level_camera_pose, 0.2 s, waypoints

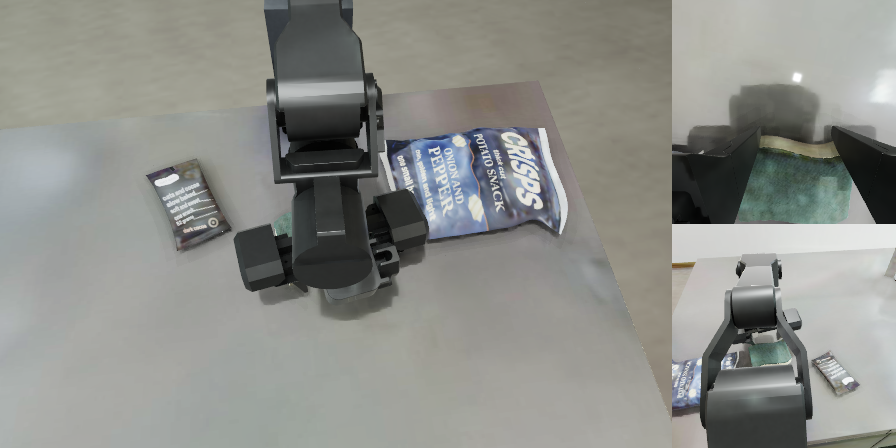R -2 520 199, 5 98 -19, -96 -1 -29, 66. Camera 544, 0 89 45, 100 0 0
R499630300505598481404499471066

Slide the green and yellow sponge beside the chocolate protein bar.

R501630305509598484419498442066
